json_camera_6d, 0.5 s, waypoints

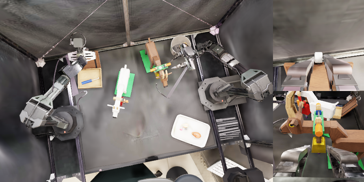R 199 -148 1177, -82 37 43, -33 -93 16, 33. L -309 -242 1253, -5 -52 85, 100 -5 2, 16. Camera 1346, 1 -15 -99
{"right": {"position": [0.199, -0.148, 1.177], "rotation": [-0.456, 0.015, -0.890, -0.335, -0.929, 0.155], "gripper": 0.033}, "left": {"position": [-0.309, -0.242, 1.253], "rotation": [-0.033, -0.854, -0.519, 0.998, -0.052, 0.021], "gripper": 0.016}}

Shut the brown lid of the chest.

{"right": {"position": [0.199, -0.148, 1.177], "rotation": [-0.456, 0.016, -0.890, -0.335, -0.930, 0.155], "gripper": 0.034}, "left": {"position": [-0.305, -0.157, 1.211], "rotation": [-0.033, -0.854, -0.519, 0.998, -0.051, 0.021], "gripper": 0.005}}
